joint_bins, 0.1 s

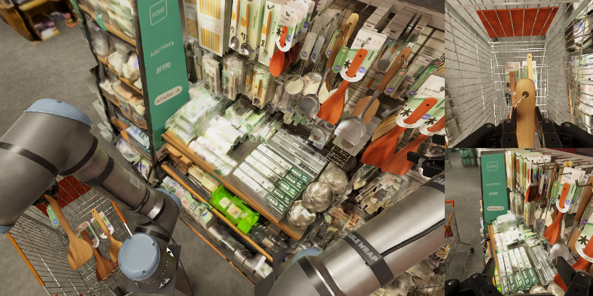R joints -147 -61 -100 -112 148 -94, 219 -415 1416, 69 49 -53, 57 -82 -1, 88. L joints -11 -113 -117 -38 90 34, 226 737 882, 0 2 -100, 70 -71 -1, 27. Camera -125 8 1884, 55 3 -84, 7 -100 1

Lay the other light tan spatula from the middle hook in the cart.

128 128 128 128 128 128 255 128 128 128 129 127 128 0
